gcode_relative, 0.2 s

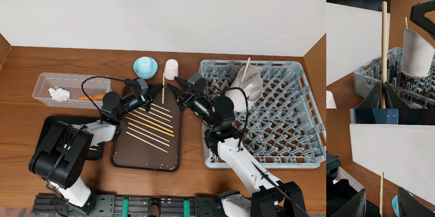R 370 -48 307, 66 75 7, 75 -66 1, 30. L 393 -6 240, 50 -86 12, -87 -50 4, 4. Camera 8 -4 869, 43 -2 -90, 2 -100 3

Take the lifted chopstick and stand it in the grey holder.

T2 G91 G1 X0.0 Y-0.3 Z0.9 A-0.2 B-0.1 C0.0 S0.0
